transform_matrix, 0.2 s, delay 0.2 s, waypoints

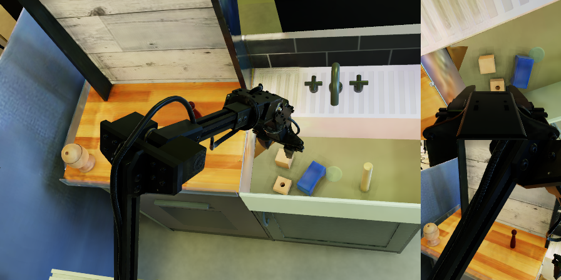R 337 -137 115, 1 0 -100, -33 -94 -1, 40. Camera 31 -258 828, 38 32 -87, 19 -95 -26
matrix: 0.945 -0.328 0.012 0.337 -0.328 -0.945 0.001 -0.137 0.010 -0.005 -1.000 0.115; gripper: 0.040

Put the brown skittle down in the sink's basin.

matrix: 1.000 0.004 0.003 0.369 0.004 -1.000 -0.002 -0.020 0.003 0.002 -1.000 0.181; gripper: 0.043
